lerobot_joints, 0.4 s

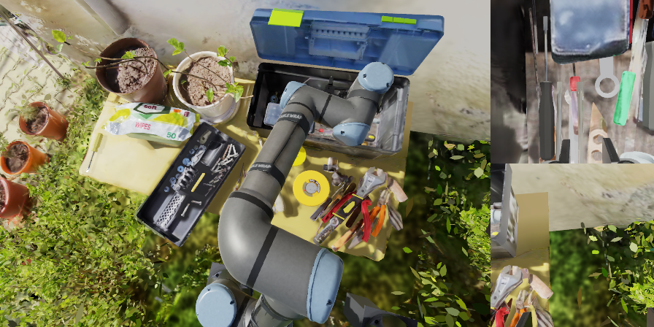R joints -71 -54 -111 -77 82 16, 379 -315 424, 49 1 -87, 1 -100 0, 88. L joints -101 -120 -83 -70 95 -101, 628 27 112, -4 9 -100, 100 0 -4, 28. Camera 255 134 1118, 17 16 -97, 25 -96 -11
{"right_j1.pos": -71.3, "right_j2.pos": -53.9, "right_j3.pos": -111.4, "right_j4.pos": -76.9, "right_j5.pos": 81.6, "right_j6.pos": 15.6, "right_grip.pos": 100, "left_j1.pos": -100.7, "left_j2.pos": -120.2, "left_j3.pos": -82.7, "left_j4.pos": -70.1, "left_j5.pos": 94.6, "left_j6.pos": -101.3, "left_grip.pos": 32}

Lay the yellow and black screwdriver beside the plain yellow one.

{"right_j1.pos": -71.3, "right_j2.pos": -53.9, "right_j3.pos": -111.4, "right_j4.pos": -76.9, "right_j5.pos": 81.6, "right_j6.pos": 15.6, "right_grip.pos": 100, "left_j1.pos": -102.4, "left_j2.pos": -120.8, "left_j3.pos": -80.2, "left_j4.pos": -71.8, "left_j5.pos": 91.7, "left_j6.pos": -102.8, "left_grip.pos": 22}
